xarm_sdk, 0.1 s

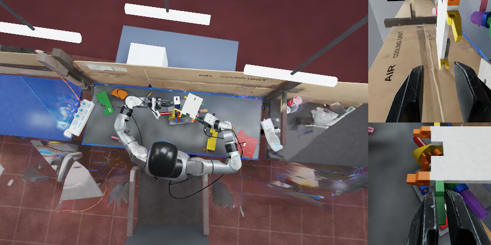R 256 -124 158, 21 88 -43, 97 -25 -3, 8. L 315 32 184, 15 -98 -12, 1 12 -99, 25. Camera 55 -72 1270, 15 2 -99, 15 -99 0
right.set_servo_cartesian([255.7, -123.5, 158.2, -176.1, -64.2, 72.3])
right.set_gripper_position(82)
left.set_servo_cartesian([315.1, 31.9, 184.0, -96.7, 1.7, -171.3])
left.set_gripper_position(263)

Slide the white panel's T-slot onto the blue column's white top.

right.set_servo_cartesian([252.9, -113.6, 166.6, -178.3, -65.7, 77.8])
right.set_gripper_position(0)
left.set_servo_cartesian([313.0, 29.8, 186.5, -96.2, 2.1, -171.8])
left.set_gripper_position(277)
